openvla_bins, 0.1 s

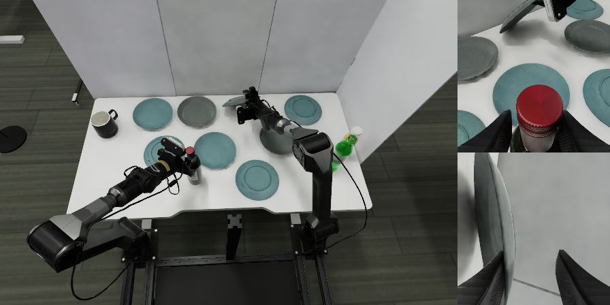R 75 -236 1144, -37 -55 75, -14 -76 -63, 40. L -139 8 932, 47 -32 83, 82 51 -27, 37. Camera 1032, 2 -49 -87

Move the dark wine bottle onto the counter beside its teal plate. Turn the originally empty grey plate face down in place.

129 136 135 118 131 125 168 126 131 126 128 127 128 175
